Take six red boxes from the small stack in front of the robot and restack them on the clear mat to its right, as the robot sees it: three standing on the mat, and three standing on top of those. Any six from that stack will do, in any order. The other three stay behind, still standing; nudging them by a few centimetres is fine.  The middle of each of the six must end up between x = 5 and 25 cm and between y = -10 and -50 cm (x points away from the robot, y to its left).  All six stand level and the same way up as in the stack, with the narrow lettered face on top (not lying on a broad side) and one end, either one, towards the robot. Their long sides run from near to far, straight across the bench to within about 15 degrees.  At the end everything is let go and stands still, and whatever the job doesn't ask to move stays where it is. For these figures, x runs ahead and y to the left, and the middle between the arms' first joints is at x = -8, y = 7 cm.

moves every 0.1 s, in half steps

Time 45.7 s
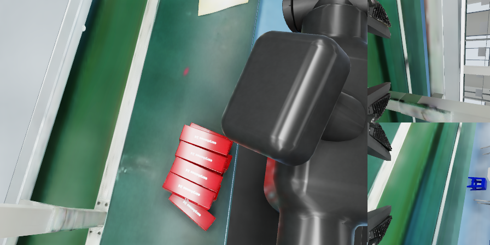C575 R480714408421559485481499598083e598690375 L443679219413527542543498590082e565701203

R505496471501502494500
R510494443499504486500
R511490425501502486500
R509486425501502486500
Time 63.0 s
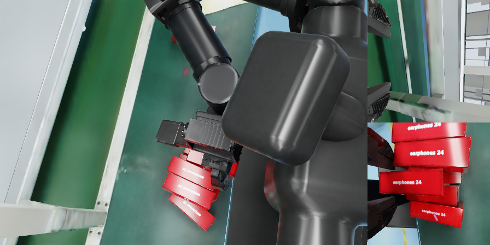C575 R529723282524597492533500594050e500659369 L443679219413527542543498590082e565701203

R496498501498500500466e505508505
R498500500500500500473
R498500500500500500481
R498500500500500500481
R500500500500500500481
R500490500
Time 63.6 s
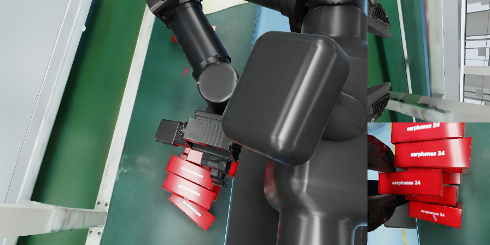C575 R528722282524597491533500594040e501660370 L443679219413527542543498590082e565701203

R500482500
R500468498
R498460498
R497472496
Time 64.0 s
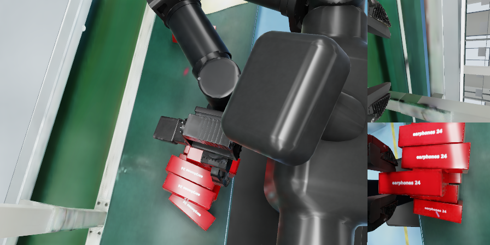C575 R528717282525597491534500594040e500658370 L443679219413527542543498590082e565701203

R498490498
hold
hold
R498482521
R495468542
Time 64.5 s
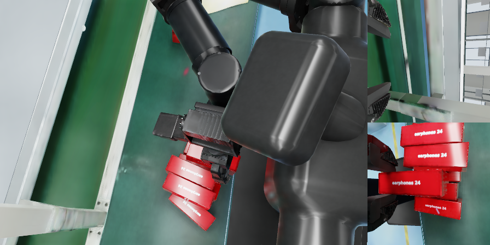C575 R528714285525596492533500594040e501657373 L443679219413527542543498590082e565701203

R488482555
R487504563
R490516567500498500490
R492518567500496500490
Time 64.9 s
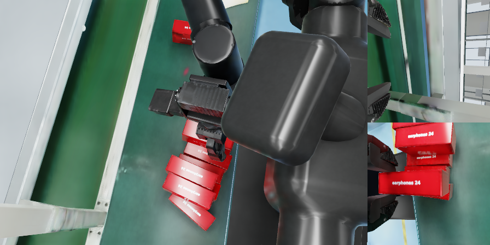C575 R526715298525597491532500595040e511654388 L443679219413527542543498590082e565701203

R490518567500496500490
R488518567500496500490
R486520568500496500490
R488520567502496502490e558464548
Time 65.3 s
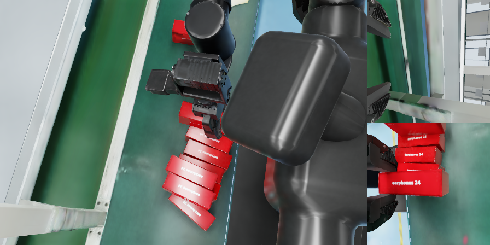C575 R524719311525596492528501596040e524650400 L443679219413527542543498590082e565701203

R488520567502496502490e554462541
R488520567
R486524570500498500490
R488524567500496498490
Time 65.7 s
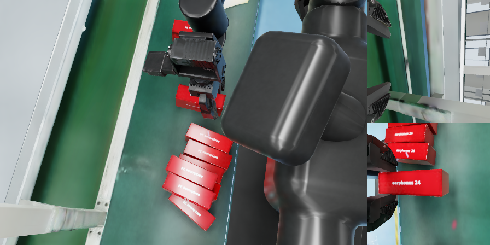C575 R521723325525597493525501597040e536644408 L443679219413527542543498590082e565701203

R488522567
R486522568500498500490e540476517
R486522570500496502490e535476514
R487522572502496502490
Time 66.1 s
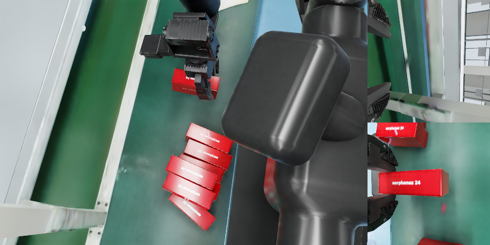C575 R519727338525597494522501598040e544641411 L443679219413527542543498590082e565701203

R490522569502496500490
R488524567
R487522563
R490518555500500500490
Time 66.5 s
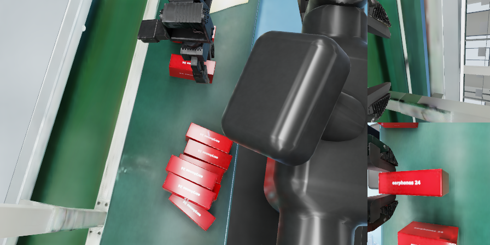C575 R517731351525597495520500598040e550640413 L443679219413527542543498590082e565701203

R494514544
R494516534
R496518523e496492499
R499516518e494492499
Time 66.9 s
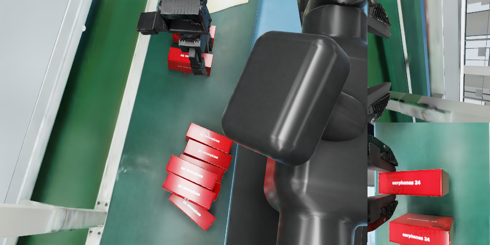C575 R516734357525597494520501598040e551639413 L443679219413527542543498590082e565701203

R499512516
R496510513
R497510509
R499510508
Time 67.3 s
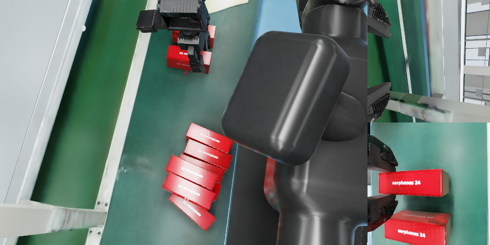C575 R515736360525597494520501598040e551638413 L443679219413527542543498590082e565701203

R501508508
R503508504
R502510502
R502508500500500498514
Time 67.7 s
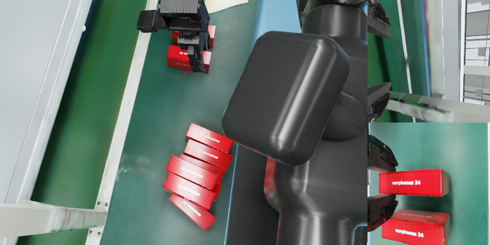C575 R515738360525597494520500598040e551639413 L443679219413527542543498590082e565701203

R502504500502500498511
R502502500500500500508
hold
R504502499
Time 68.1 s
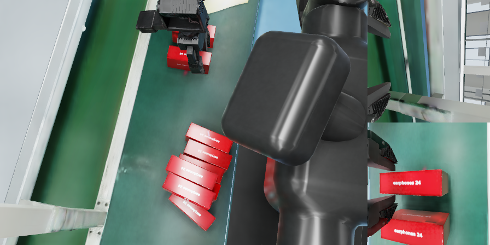C575 R515738360525597495520500598049e551639413 L443679219413527542543498590082e565701203

hold
hold
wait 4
R500468500
R500438500
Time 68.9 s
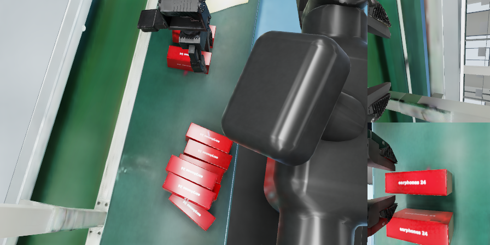C575 R516734360526596494520500598049e551638413 L443679219413527542543498590082e565701203

R484436481
R477450462501500506500
R474466444504502509500
R472474436504504511500
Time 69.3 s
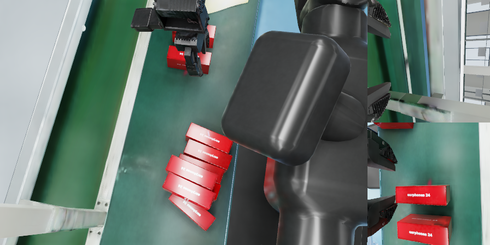C575 R512726352522597496523499597049e549636413 L443679219413527542543498590082e565701203

R475478431502504512500
R476478433502506512500e451478489
R476478433504506511500e442474484
R476478435504504509500
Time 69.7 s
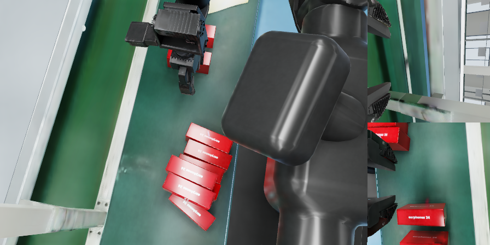C575 R507722338514599497528499596049e539633410 L443679219413527542543498590082e565701203

R476480433504504509500
R472480434504504511500
R476478433502504512505
R476478433502504512505
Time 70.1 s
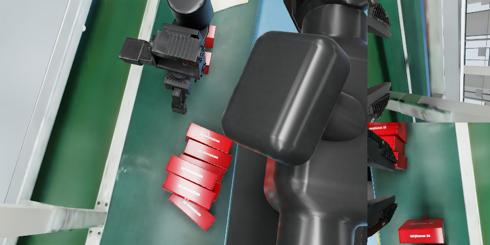C575 R502718325506600499532499595051e526631403 L443679219413527542543498590082e565701203

R478480433504506509505
R478480433504506509500
R476480433502504510500
R476480433502504510500
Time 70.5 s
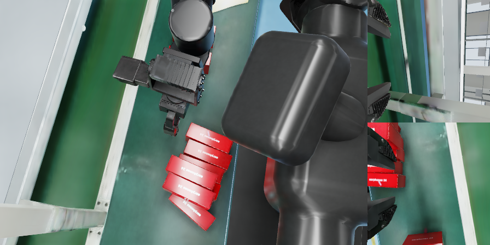C575 R497714311500600501536499593054e512630393 L443679219413527542543498590082e565701203

R476482433504506511500
R476484433504506511500e440516428
R476488435502506510500e449522432
R479492441501506506500
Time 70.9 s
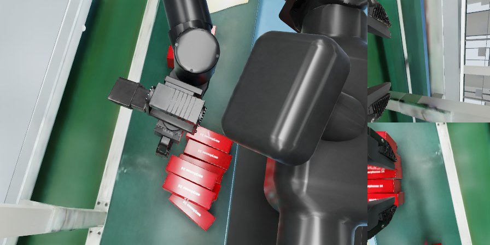C575 R492712298493600504540500592054e501632379 L443679219413527542543498590082e565701203

R484494456501504506500
R486494466
R489496472
R489496475
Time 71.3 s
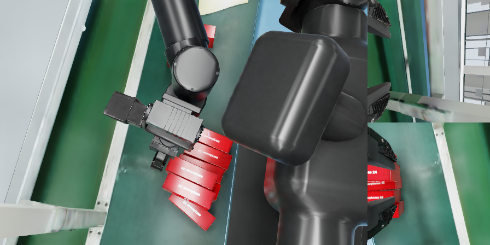C575 R490711291490599504541501591054e496632372 L443679219413527542543498590082e565701203

R492496481
R493496485
R493498485e494512487
R494498487e494514487
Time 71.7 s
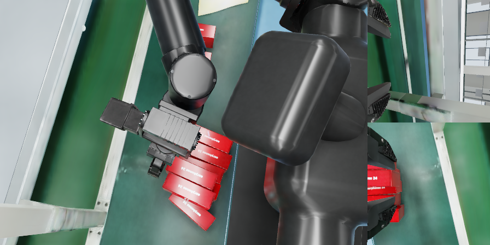C575 R489710289490599504541500591054e495633369 L443679219413527542543498590082e565701203

R496498487
R496498489
R496498489
R497498494
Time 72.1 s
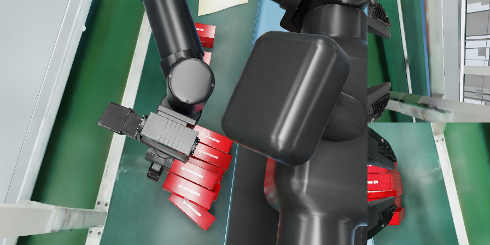C575 R488710287490599504541500591054e494634367 L443679219413527542543498590082e565701203

R498498498
hold
hold
R500522498
R502546498502504500500
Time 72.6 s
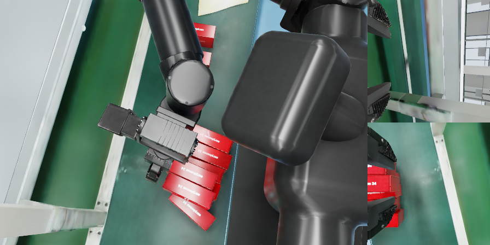C575 R488713286490599504541501591054e494635366 L443679219413527542543498590082e565701203

R506562499
R506562499
R517540495
R528516489
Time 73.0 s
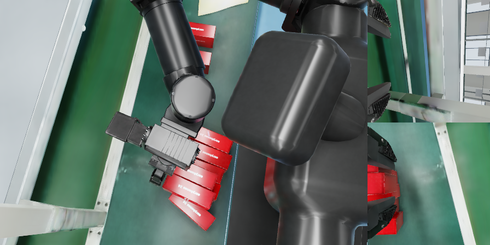C575 R490722285490599505543500590054e493640363 L443679219413527542543498590082e565701203

R534504484
R534502486
R523502492
R510500498500498500465
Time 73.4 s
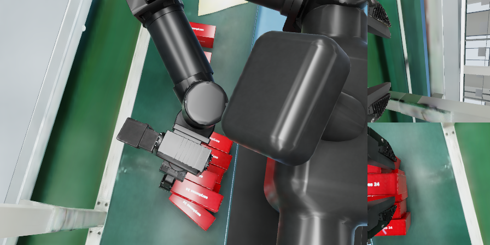C575 R494722283490599505543500590051e492641359 L443679219413527542543498590082e565701203

R502500502500500500465
R502500500500500500473
R502500500500500500481
R502502500500500500481
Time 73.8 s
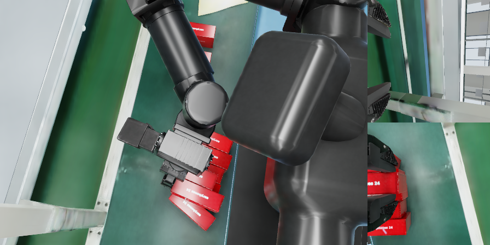C575 R495722283490599505543500590040e492641359 L443679219413527542543498590082e565701203

R500500500500500500481
R500492500
R500482500
R500468498
R498458498
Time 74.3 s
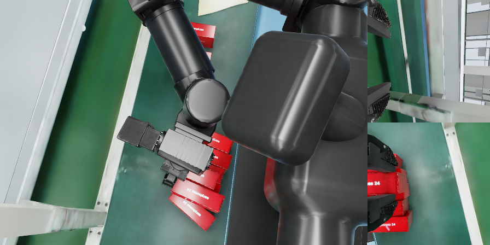C575 R495719283491599505542499591040e492640360 L443679219413527542543498590082e565701203

R496472499
R496488499
R498496500
hold
R496498501
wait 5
R498484521
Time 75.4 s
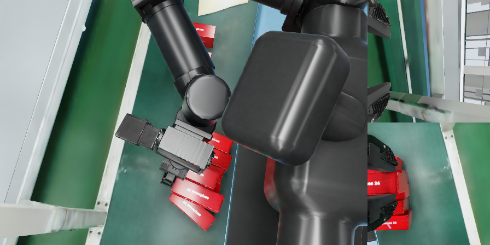C575 R495716284491599505542500591040e492638362 L443679219413527542543498590082e565701203

R495470542
R494482558
R495500564500496500490
R496512568500494500490
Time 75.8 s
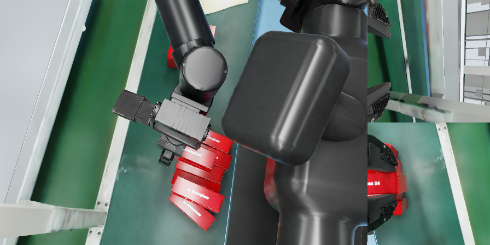C575 R493713295490599504541500591040e498635375 L443679219413527542543498590082e565701203

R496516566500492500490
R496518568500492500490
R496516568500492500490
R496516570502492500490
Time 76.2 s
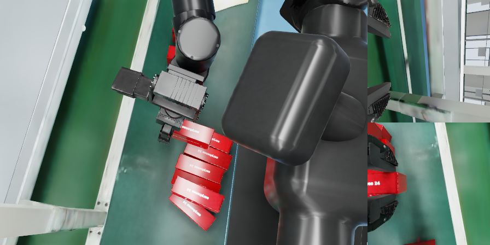C575 R492716309490599503536500593040e508633389 L443679219413527542543498590082e565701203

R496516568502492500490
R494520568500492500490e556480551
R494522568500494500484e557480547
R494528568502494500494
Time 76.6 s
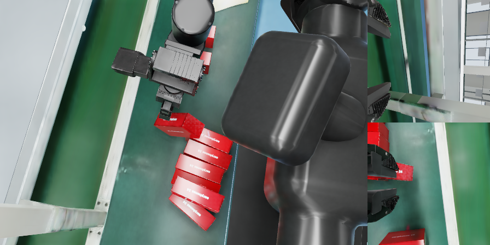C575 R491720322489599503530501595021e520630400 L443679219413527542543498590082e565701203

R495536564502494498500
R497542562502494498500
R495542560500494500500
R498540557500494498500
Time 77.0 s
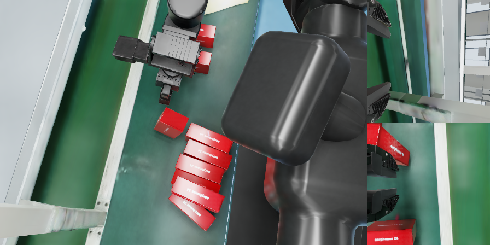C575 R489728334489599502524501597021e529631405 L443679219413527542543498590082e565701203

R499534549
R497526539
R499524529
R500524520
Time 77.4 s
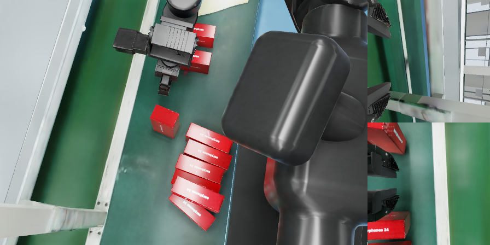C575 R488732341489599502524501597021e533632408 L443679219413527542543498590082e565701203

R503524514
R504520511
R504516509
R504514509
